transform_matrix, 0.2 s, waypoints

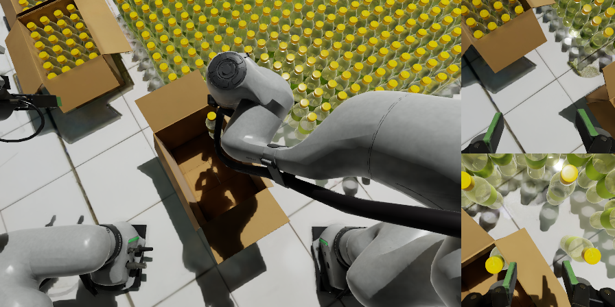R 423 -25 236, 31 -1 -95, -1 -100 0, 60. L 349 446 403, 48 1 -88, 1 -100 0, 91. Camera 59 -45 929, 28 4 -96, 1 -100 -4
right matrix: 0.952 -0.006 0.306 0.423 -0.005 -1.000 -0.005 -0.025 0.306 0.004 -0.952 0.236; gripper: 0.060
left matrix: 0.876 0.011 0.483 0.349 0.009 -1.000 0.007 0.446 0.483 -0.002 -0.876 0.403; gripper: 0.091

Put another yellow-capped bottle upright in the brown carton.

right matrix: 0.938 0.171 0.302 0.418 0.164 -0.985 0.049 -0.073 0.306 0.004 -0.952 0.230
